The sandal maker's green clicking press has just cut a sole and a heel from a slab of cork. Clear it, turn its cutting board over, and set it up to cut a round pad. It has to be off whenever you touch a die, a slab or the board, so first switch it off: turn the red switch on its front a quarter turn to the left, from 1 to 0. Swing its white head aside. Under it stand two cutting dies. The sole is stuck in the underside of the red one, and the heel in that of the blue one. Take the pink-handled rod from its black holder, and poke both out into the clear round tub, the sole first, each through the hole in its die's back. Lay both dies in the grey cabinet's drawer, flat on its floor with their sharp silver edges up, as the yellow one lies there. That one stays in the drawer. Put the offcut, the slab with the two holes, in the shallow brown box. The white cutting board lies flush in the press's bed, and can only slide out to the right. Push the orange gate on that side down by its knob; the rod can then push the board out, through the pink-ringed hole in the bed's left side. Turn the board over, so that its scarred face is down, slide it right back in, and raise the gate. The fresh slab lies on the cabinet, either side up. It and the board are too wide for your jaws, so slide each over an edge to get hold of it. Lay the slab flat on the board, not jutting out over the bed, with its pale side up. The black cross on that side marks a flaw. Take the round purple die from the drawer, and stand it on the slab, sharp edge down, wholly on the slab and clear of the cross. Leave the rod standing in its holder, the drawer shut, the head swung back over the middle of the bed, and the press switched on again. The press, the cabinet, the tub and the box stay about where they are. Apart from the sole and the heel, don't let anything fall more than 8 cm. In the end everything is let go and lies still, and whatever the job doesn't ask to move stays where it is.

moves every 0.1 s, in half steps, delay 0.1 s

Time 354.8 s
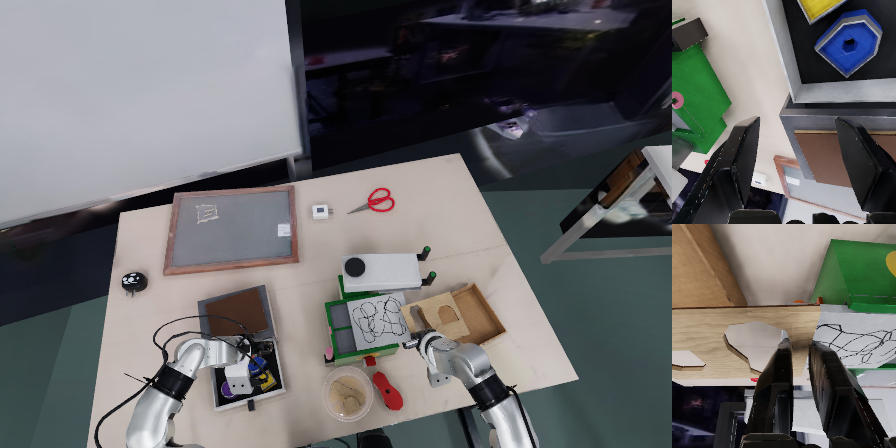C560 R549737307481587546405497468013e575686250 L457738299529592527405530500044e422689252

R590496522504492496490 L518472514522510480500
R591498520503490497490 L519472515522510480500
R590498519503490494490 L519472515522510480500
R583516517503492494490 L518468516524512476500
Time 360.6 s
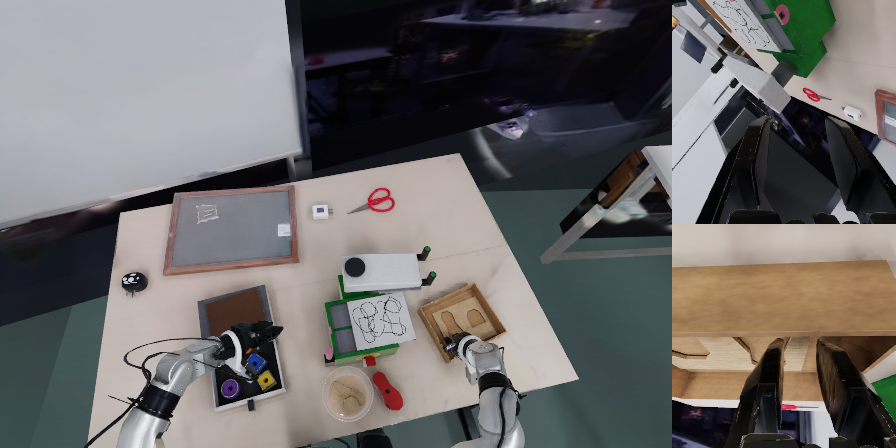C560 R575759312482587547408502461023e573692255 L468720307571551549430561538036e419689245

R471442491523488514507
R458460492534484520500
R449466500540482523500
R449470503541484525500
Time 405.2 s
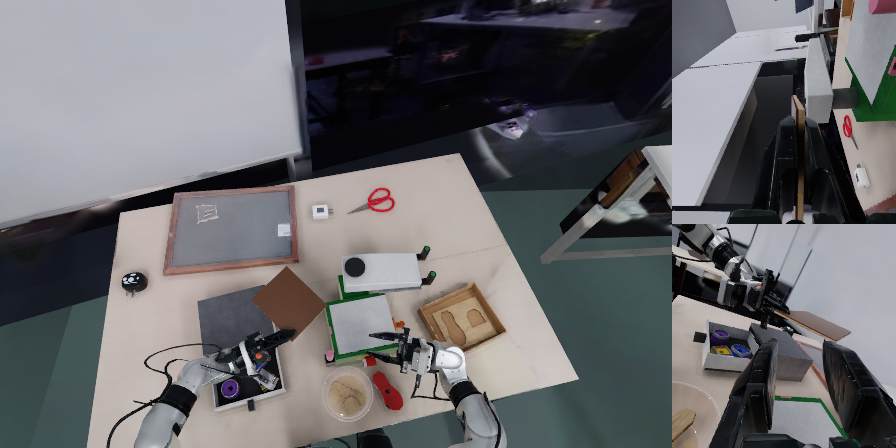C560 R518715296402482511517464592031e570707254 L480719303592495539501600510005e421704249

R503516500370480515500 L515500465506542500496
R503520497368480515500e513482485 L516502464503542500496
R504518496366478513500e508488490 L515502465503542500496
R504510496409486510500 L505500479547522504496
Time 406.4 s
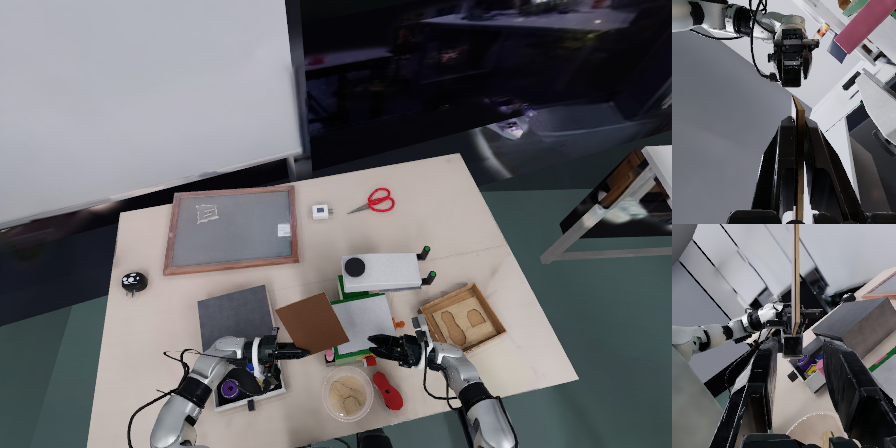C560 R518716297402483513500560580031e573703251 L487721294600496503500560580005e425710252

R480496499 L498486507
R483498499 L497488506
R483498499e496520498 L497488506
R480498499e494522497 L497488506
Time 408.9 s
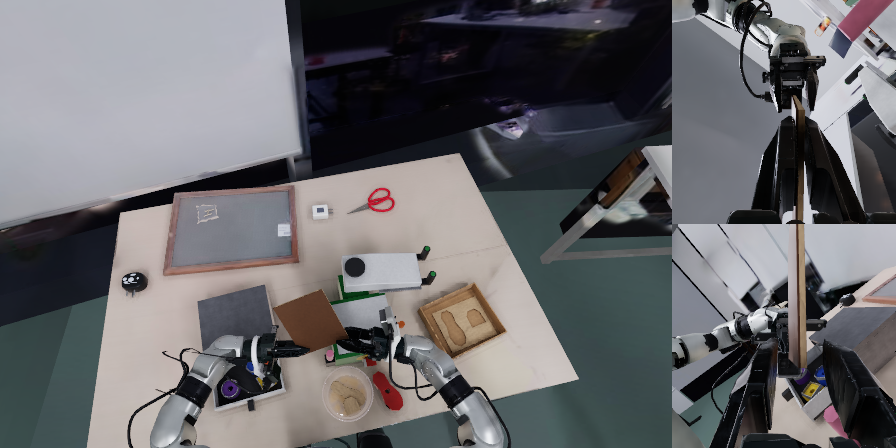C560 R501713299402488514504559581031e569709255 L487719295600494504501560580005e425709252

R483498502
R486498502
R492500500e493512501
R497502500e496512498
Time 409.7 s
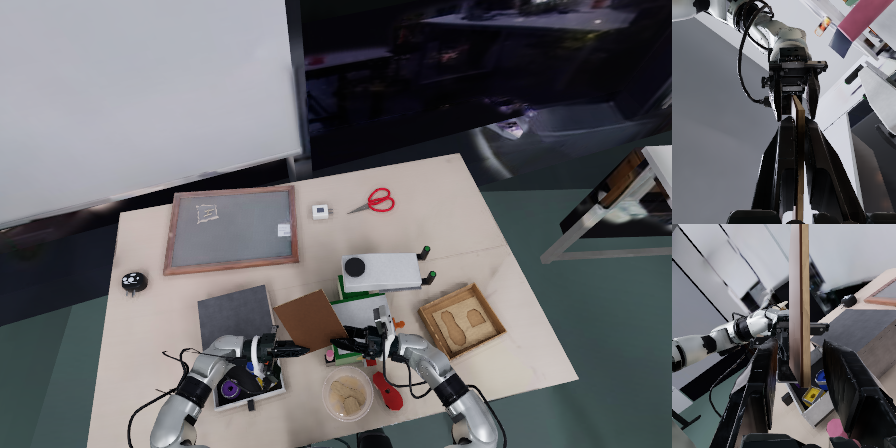C560 R498713300402488513504558581025e568711255 L487719295600494504501560580005e425709252

R500500500499500499482
R501502504
R501502504
R501502504
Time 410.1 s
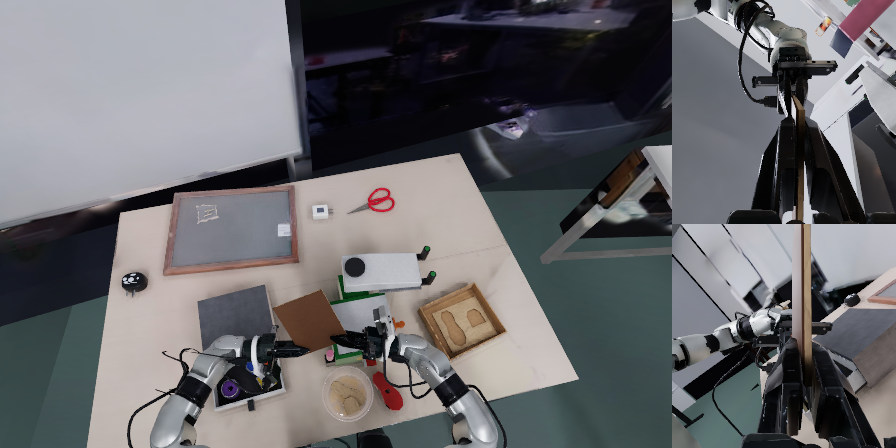C560 R498712299402487512502558581005e568711255 L487719294600494503501560580005e425709252

R501502504
R501502504
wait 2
L501500499499500501528
L501500499499500501528
R500498497 L500496494501502499519
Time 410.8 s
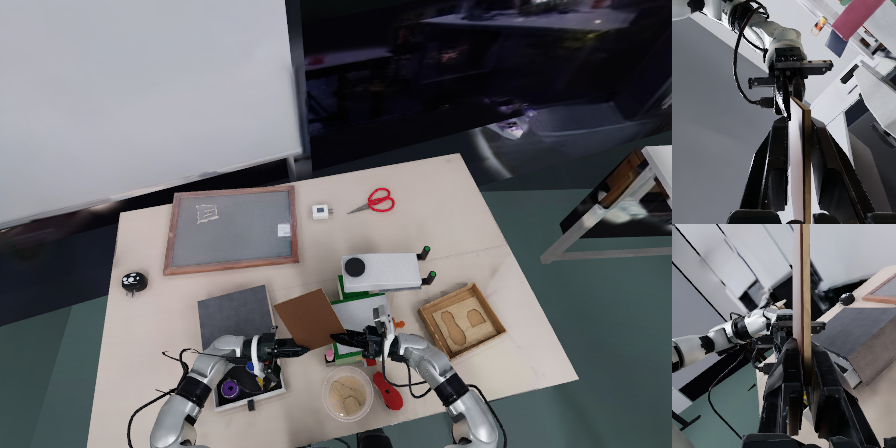C560 R498713300402490515506559581005e568711256 L487720295600495505499560580021e425709252

R498494491503494503496
R498494491503496503496
R497496494
R497496494
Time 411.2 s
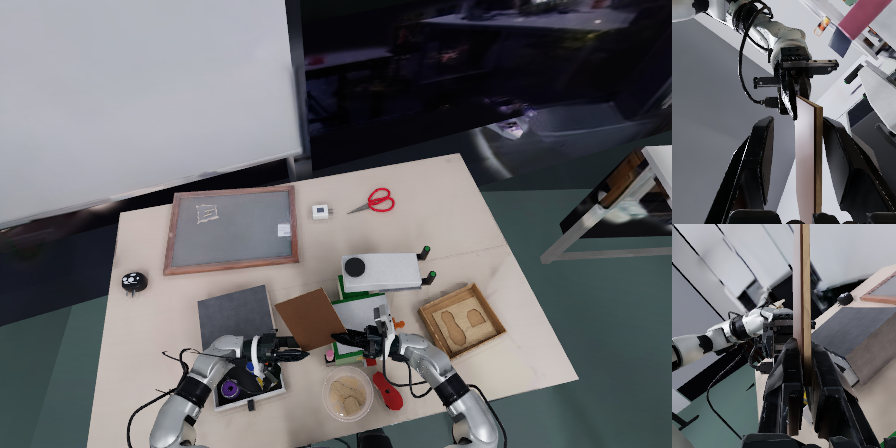C560 R498713300402490514506558581005e568711256 L487719295600495504500559581031e424709252

R499498496 L470502500
L442504498
L436506501500498503500
R530500500497512500496 L444516507498490518521
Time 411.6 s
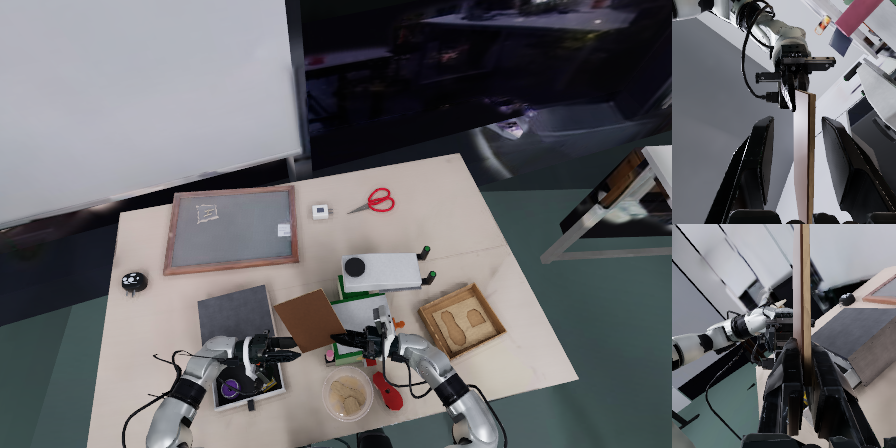C560 R498713300402489514505558581005e568710255 L481719294600494504500559580031e423708251

R561498502497524497496 L448526512496484531521
R578494503497532497496 L457532515494478538511
R576484501499534499496e536488435 L470532514492480536500
R555484501499526501496e522498450 L482524510494484527500
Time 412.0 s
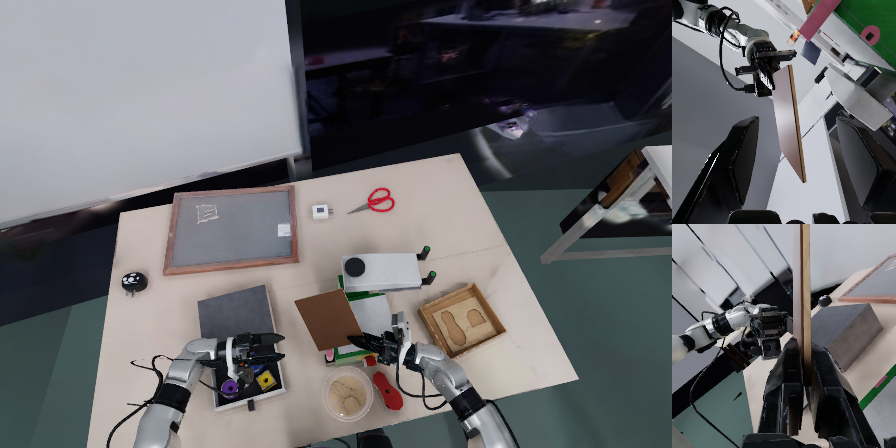C560 R509715300404494528519560578005e573709248 L472723296598511514483560578052e421703248

R527484503542516487496 L481524512494484529500
R506484503582508472496 L477526513495480534500
R501494501610508457496 L471530516492476539500
R501498499614508453496 L471530516492474539500
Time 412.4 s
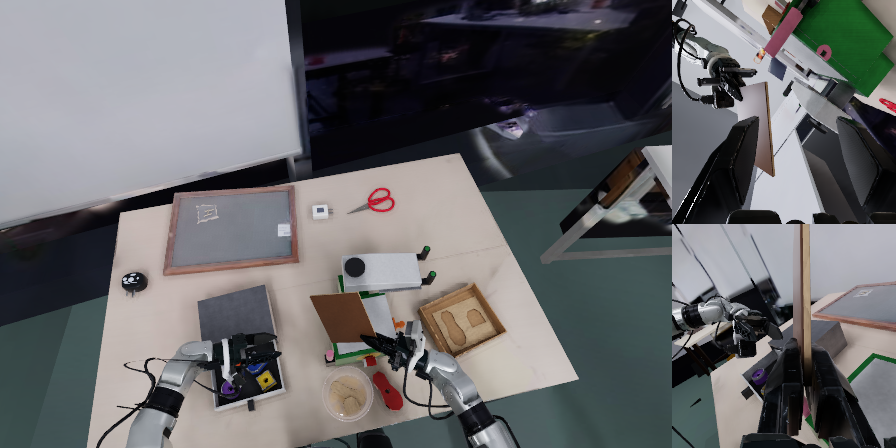C560 R514713300407493537532535588005e575710242 L468727298592530523463557574052e419698245

R501500499616510452496 L471530513490474539500
R503502500614510453496 L470528508490474539500
R500502500616510455496 L469526504487472536500
R503504500614510453496 L467524500485470535500
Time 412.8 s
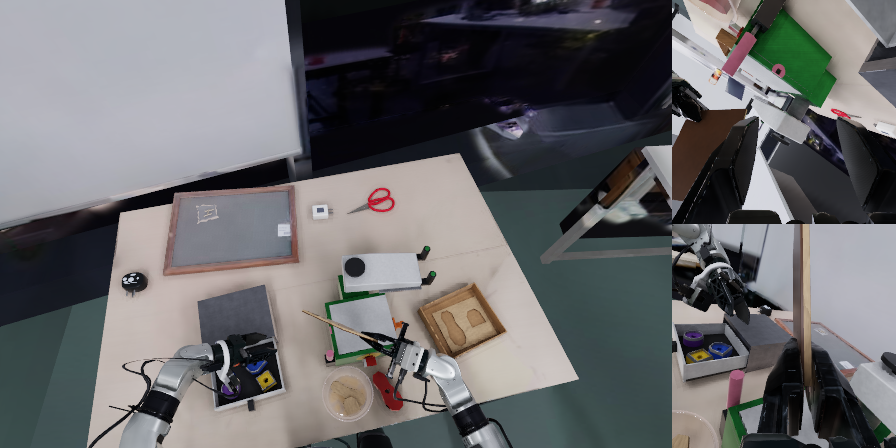C560 R514712300407493536536463585005e573715241 L463732300578552534440549563052e418693243

R501504499614510453496 L469522496483468532500
R501504499614510453496e470534514 L469520493479468530500
R501506499613510455496e464536517 L469520487479466527500
R503506500613510455496 L467520481477464526500
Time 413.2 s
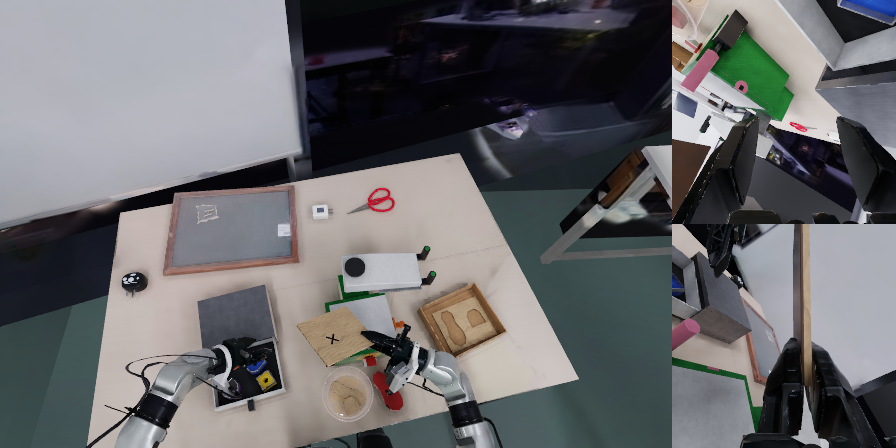C560 R514712300407492536523410537005e569720243 L458735299559570541421540546052e418689241

R529524506570518464496 L471516480479468522500
R553544511528524477496 L477514480479472516500
R569550513502528490496 L477512483481474515500
R567544515499526496496 L477512480481474515500
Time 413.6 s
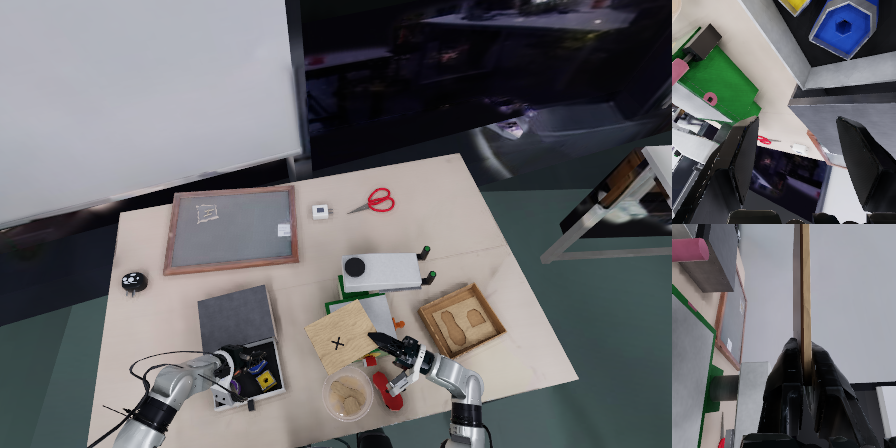C560 R520716301410495544505400498005e565725243 L454737296542581541410534526052e418686240

R567544515499528499496 L476512479480474513500
R566544513497528500496 L476512479481474512500
R564548515496526498496 L476512479481472512500
R564550517497526497496 L474512477481472515500
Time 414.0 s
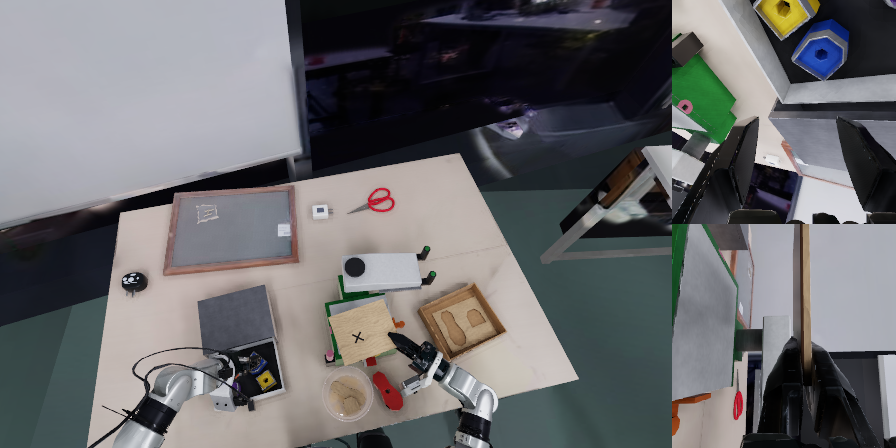C560 R532723304419497558502400498005e565727239 L451738293530588538405528509052e418685239

R554548516496522498496e510494491 L478510482482474513500
R536550524496516498496e511488506 L476512479481472515500
R520552531496508498496 L474514477478470514500
R504544526 L480512481482474510500
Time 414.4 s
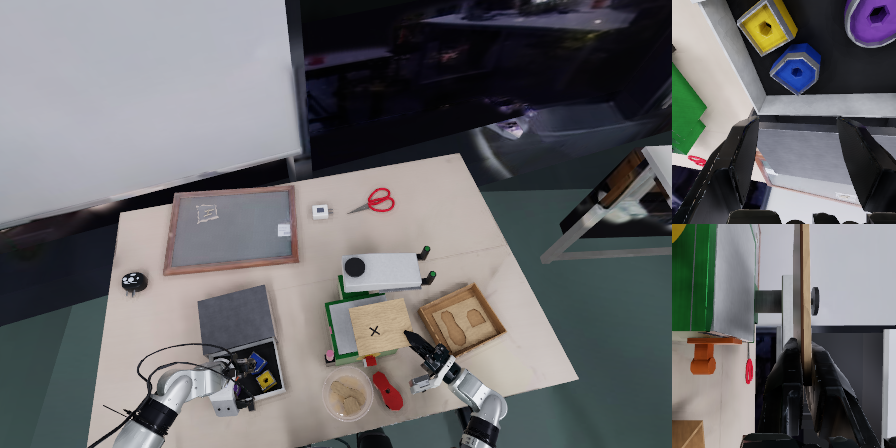C560 R541730307427498568501400498005e566726239 L447740289516593532402520492052e418685239

R502540520 L481510482485476511500
R499536517 L481510482485478511500
R498532518 L480510483485480511500
R498528513 L482508486487482509500
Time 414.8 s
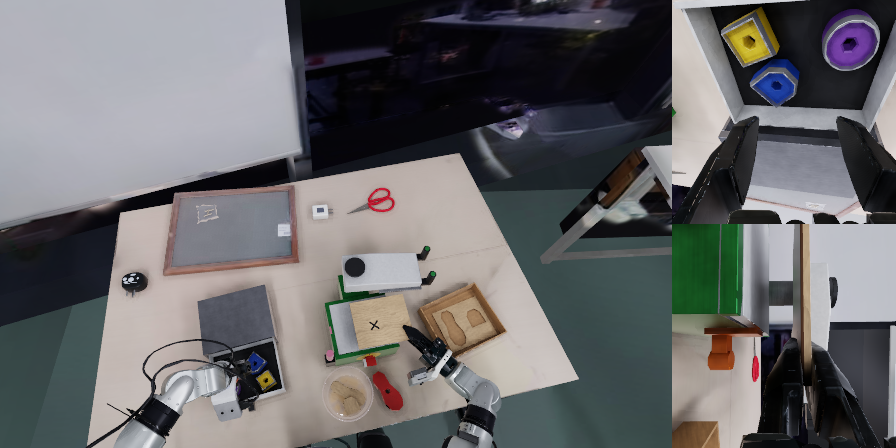C560 R541736312427498568501400498005e565724244 L444741286507597525403513477052e418685239

R498522507 L489506491491488505500
R497514503 L489506491491488505500
R499508501 L486508488490486507500
R497504500 L482508486487482509500
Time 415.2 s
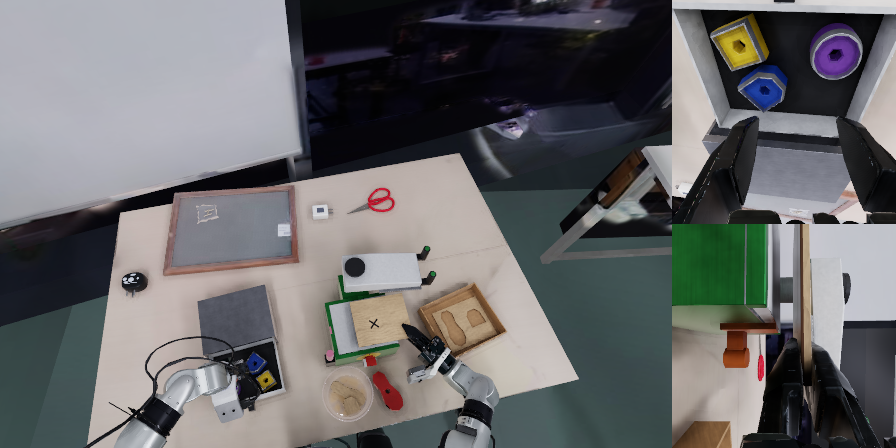C560 R541739313427499569500400499005e565723247 L443741285502598521405508469052e418686240

R497502500 L484510485487482509500
L486508488488484508500
L490506492494490505500
L494504497497496503500
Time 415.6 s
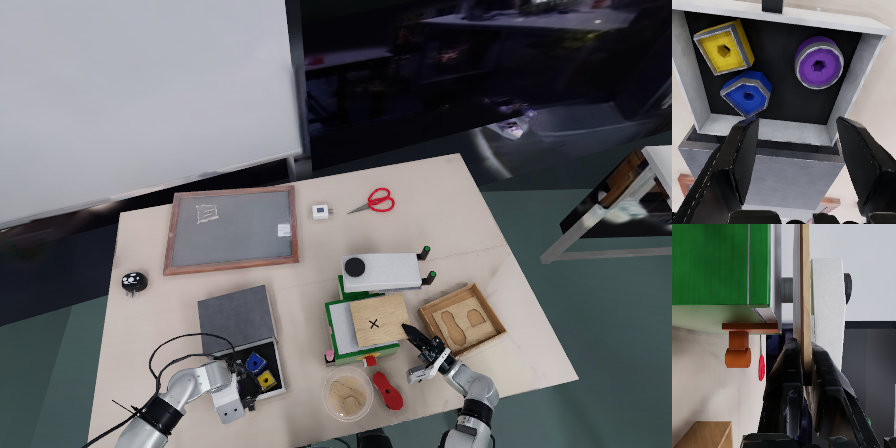C560 R541739313427500569500400500005e565723247 L441742283496599515408502461052e418686240

L494504497
L493504498
L493504498
L496504498
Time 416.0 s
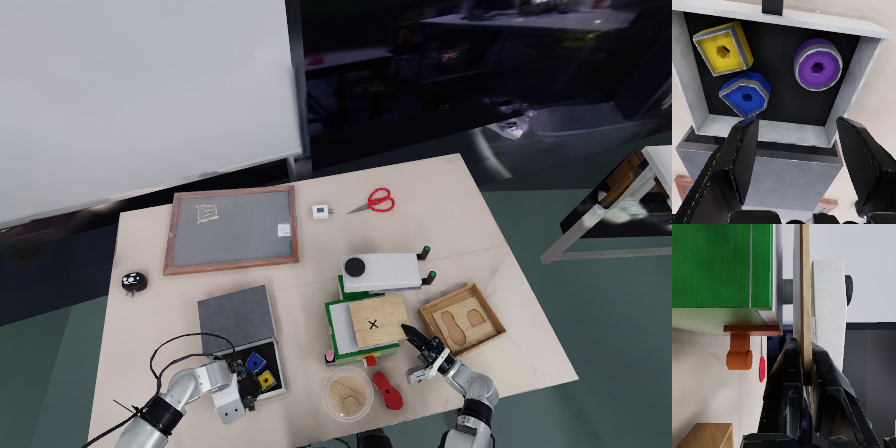C560 R541740313427500568500400500005e565723247 L441742283496599514408502460052e418686240

L497502500
hold
hold
hold
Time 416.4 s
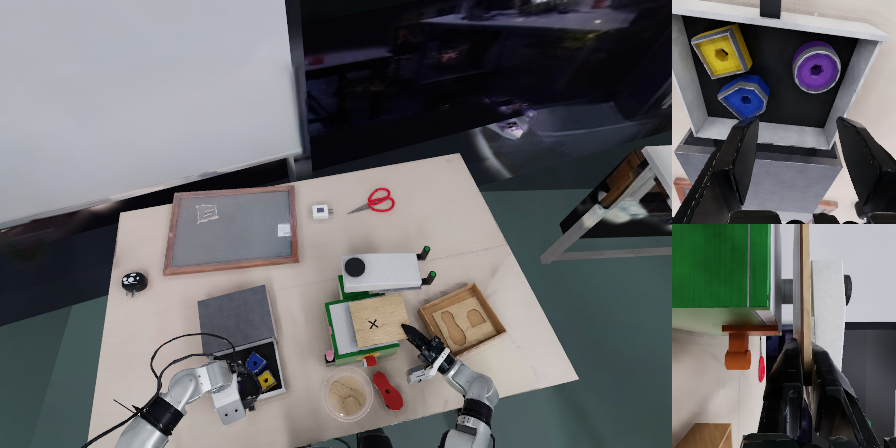C560 R541739313427500568500400500005e565723247 L441743282495599513408501460052e418686240

hold
R499506501
R496512501499500499496
R494520503
R494524500
R496526498
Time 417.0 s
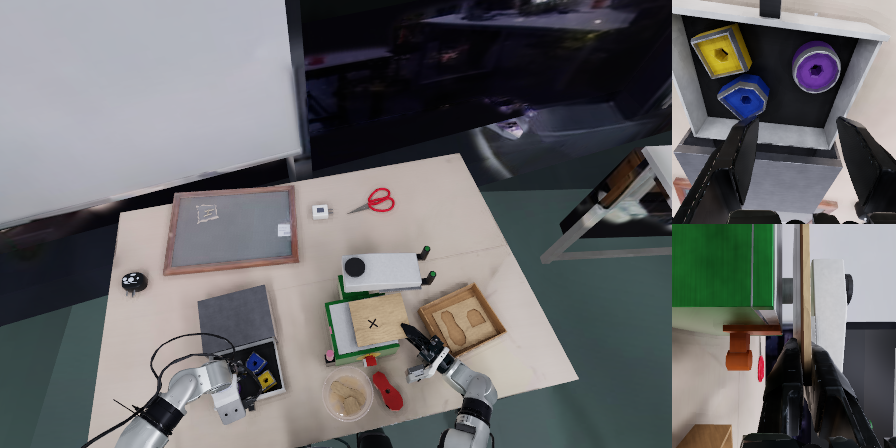C560 R541740314427499568500400499005e565723248 L441743282495599513408501460052e418687241

R497520497
R496514498
R496508498
R496508498
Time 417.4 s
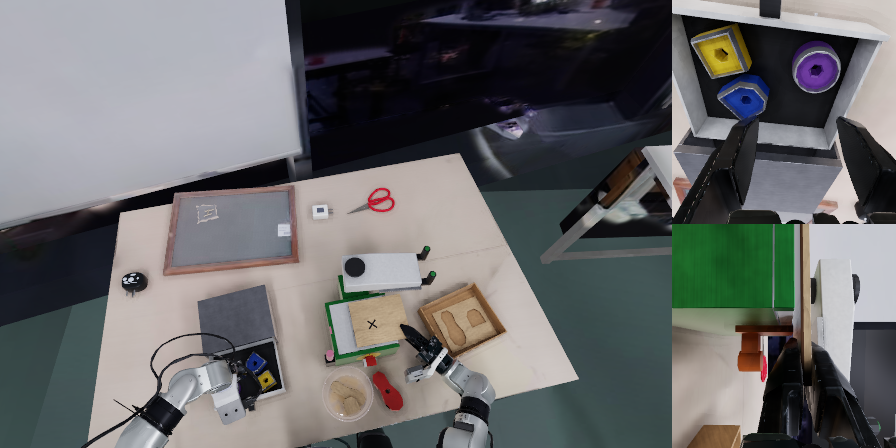C560 R540742314427500569500400499005e564723248 L441743282495599513408501460052e418687241

R496508498
R497508497497500497516
R499506499499500499516
R500502500500500500512
hold
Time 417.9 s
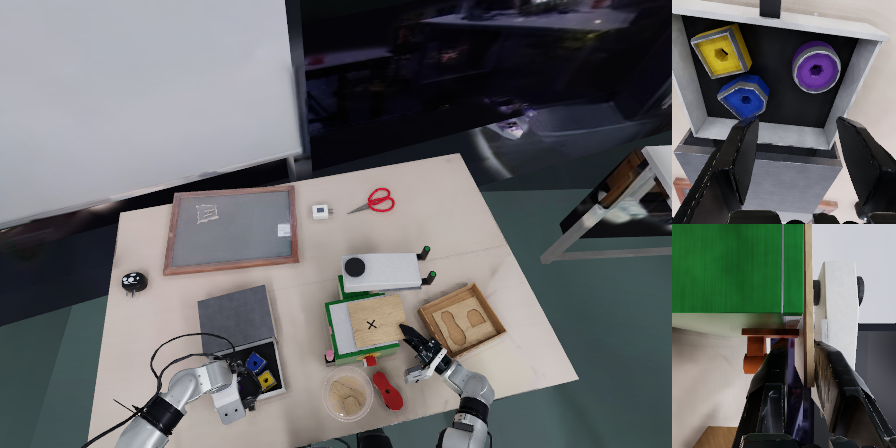C560 R540743314427500568499400500019e564723248 L441743282495599513408501460052e418687241

R500504500
R499504499
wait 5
R522500480 L496506496497484500500
R543500458 L495512491493468498500
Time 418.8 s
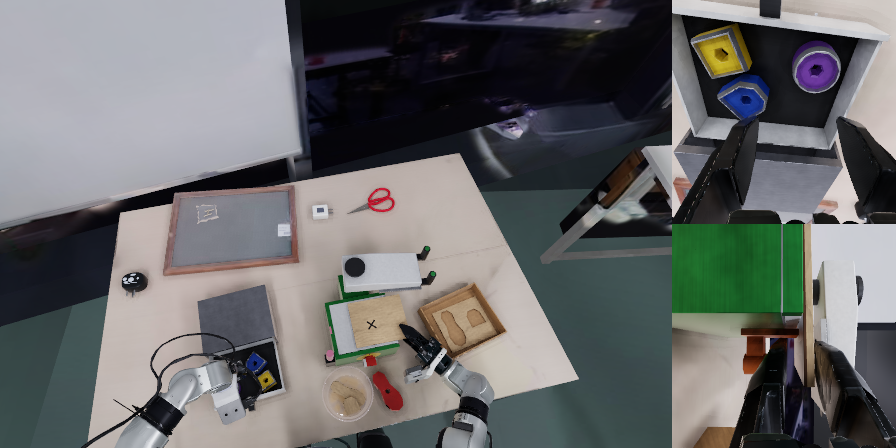C560 R540743313427500569499400500019e565723248 L441743282495599513409501459052e418687241

R546498461488502489533 L494518487490456498500
R537494475478506482533 L497520484489454497500
R525482491474508480520 L495520486489452497500
R521476500474510480500e517494471 L495520486489452497500
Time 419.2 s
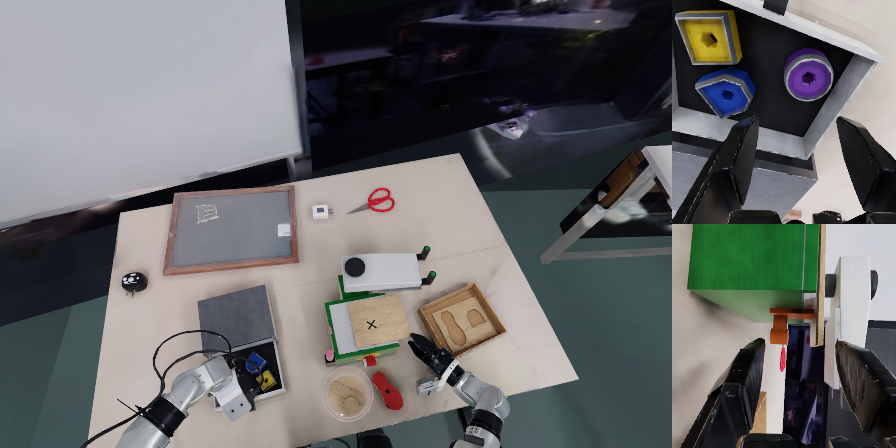C560 R547746307429515569490401511050e568722242 L439745281492599508421499438052e418687241

R518476505473510479500e514492477 L495520486489452497500
R514480506471512480500 L495520486490452498500
R510482508471512480500 L498512489493468498500
R512482505470512479500 L499506493496484498500
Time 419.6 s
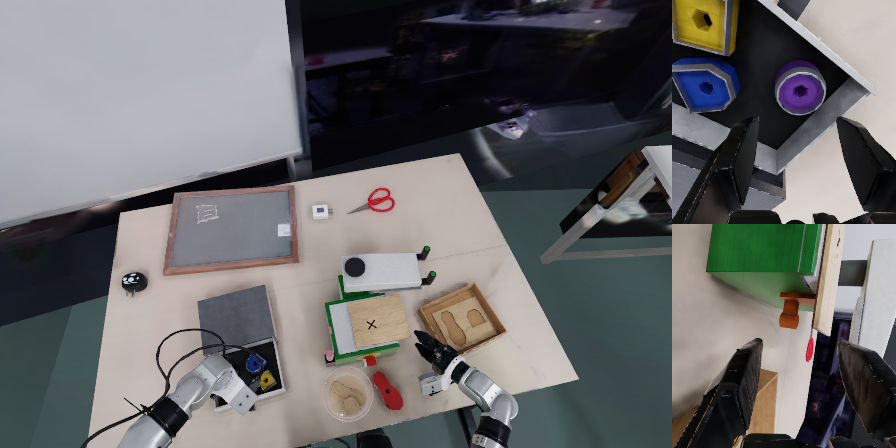C560 R550744307437538568477408531052e570721238 L438748280493600500441496419052e418689241

R512486505469512477500 L500502494
R510486505468512480500 L500502494
R510490505467512479500 L500502497
R511488506469512477500
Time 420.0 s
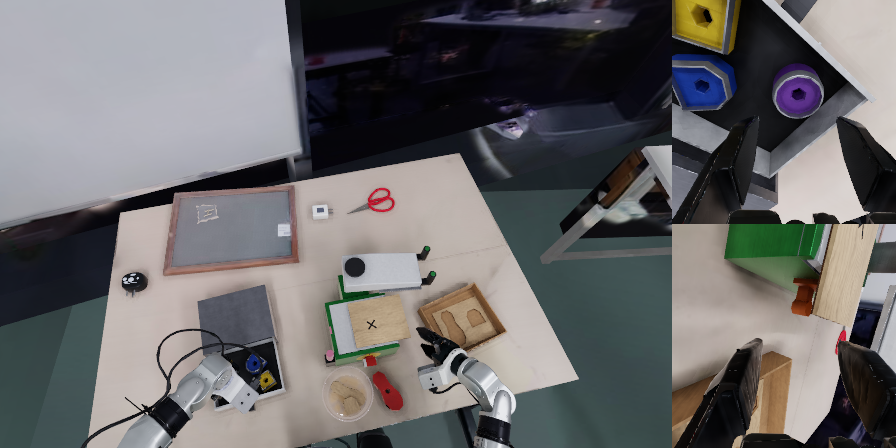C560 R552743307449560561466420550052e572719237 L438749279493600499444495417052e418689241

R508490503458538513500
R506494500449568548500
R500496508456560535500
R499496517465534500500
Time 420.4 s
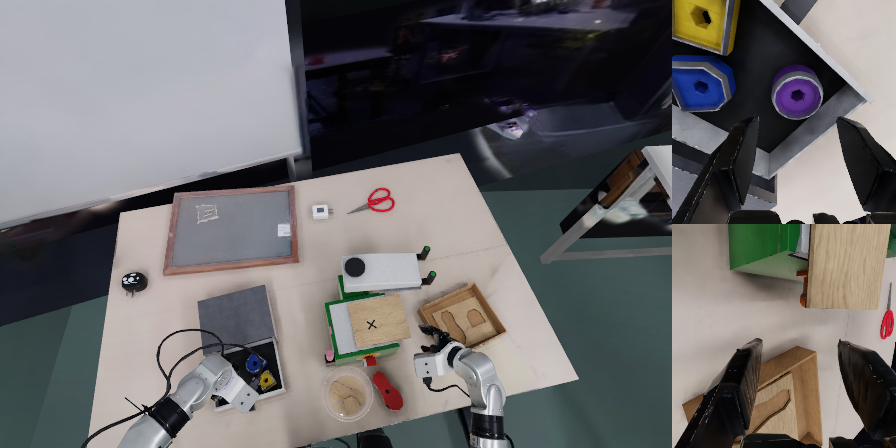C560 R553743308457572554486436575052e572718240 L438749279493600499444495417052e418689241

R499500523469512474500
R502512520466506466500
R505514517466506466500e493460561
R506518516465508464500e489456559
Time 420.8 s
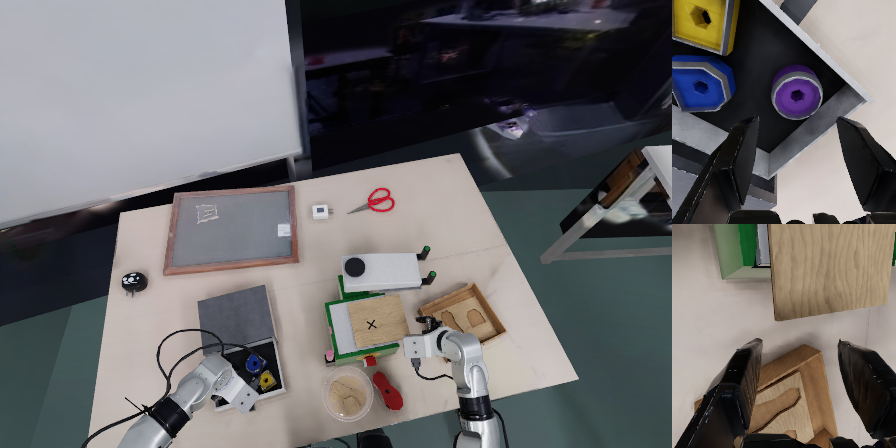C560 R550742312469585542486452587052e570715248 L438749279493600499444495417052e418689241

R506520513465508464500
R503520516466506466500
R508514509479506476500
R511510509480506478500
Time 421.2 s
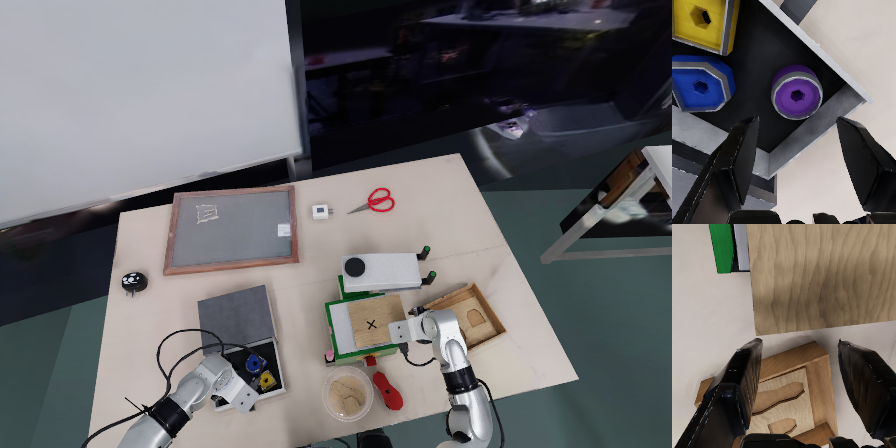C560 R549745315488596525480473594052e565709259 L438749279493600499444495417052e418689241

R509506510481506479500e477464537
R506500516481506476500e470456541
R509506510480506478500
R504510510478506479500
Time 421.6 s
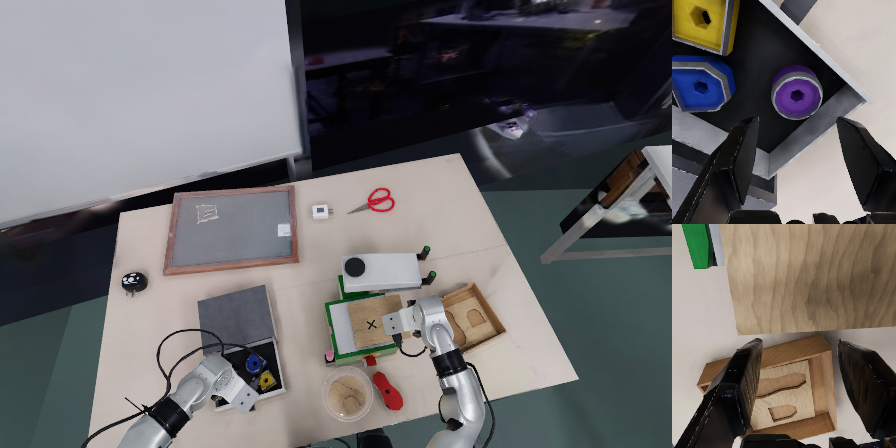C560 R549746317502599514478487597052e560704266 L438749279493600499444495417052e418689241

R504504513478504479500
R509500510487504482500
R515498505493504490500
R513496502
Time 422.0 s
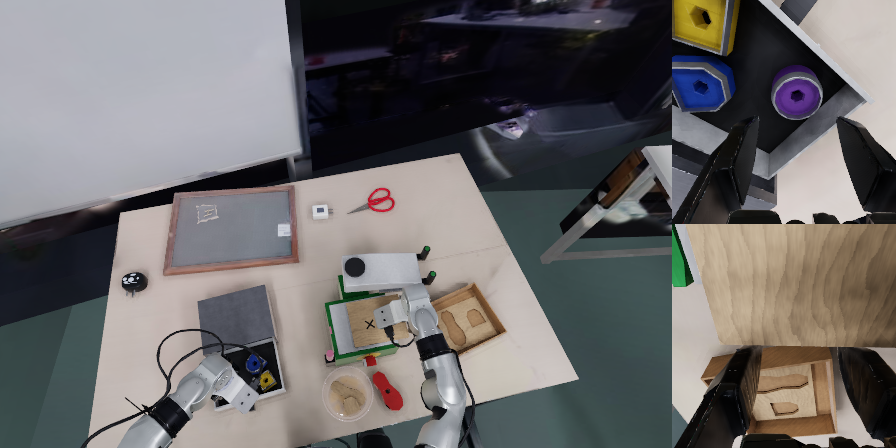C560 R548748318511599502479500598052e552701272 L438749279493600499444495417052e418689241

R505490506
R501490507
R501490507
R501492504
